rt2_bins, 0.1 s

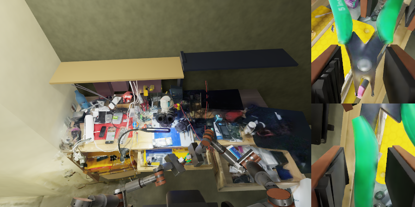R 374 -164 46, -3 21 -98, 99 15 0, 26. L 367 -106 39, 36 -67 -65, -88 -48 1, 26. Camera -44 72 1226, 64 1 -77, -3 -100 -3

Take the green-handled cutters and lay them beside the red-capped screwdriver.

0 128 128 128 128 128 128 143 128 128 128 128 128 128 255
